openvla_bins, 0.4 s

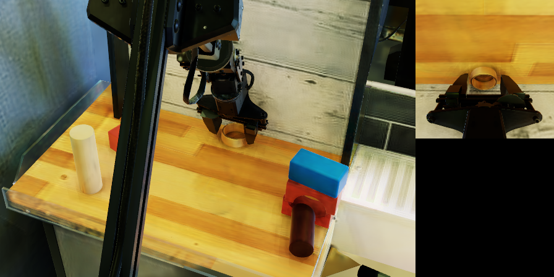R 37 -15 823, 15 48 86, -92 -25 30, 47. Camera 534, 0 -77 -64

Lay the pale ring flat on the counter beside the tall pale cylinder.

128 128 128 128 127 127 122
